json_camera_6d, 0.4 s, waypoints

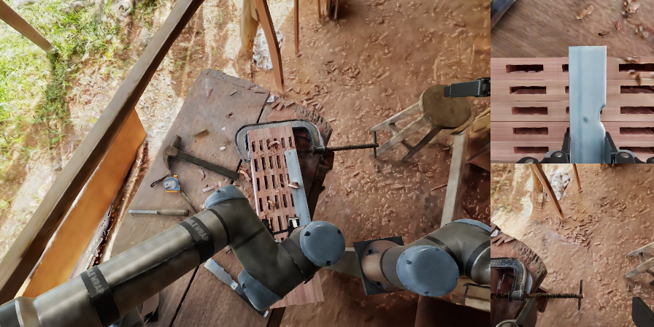R 467 -157 546, -6 -19 98, 99 -9 5, 88. L 133 230 733, 0 31 95, -11 -95 30, 32. Camera 897, 0 -31 -95
{"right": {"position": [0.467, -0.157, 0.546], "rotation": [-0.080, -0.978, -0.193, 0.995, -0.091, 0.047], "gripper": 0.088}, "left": {"position": [0.133, 0.230, 0.733], "rotation": [-0.994, 0.102, -0.033, -0.107, -0.947, 0.304], "gripper": 0.032}}

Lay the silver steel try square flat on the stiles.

{"right": {"position": [0.467, -0.157, 0.546], "rotation": [-0.080, -0.978, -0.193, 0.995, -0.091, 0.047], "gripper": 0.088}, "left": {"position": [0.133, 0.235, 0.734], "rotation": [-0.993, 0.114, -0.037, -0.120, -0.945, 0.303], "gripper": 0.000}}
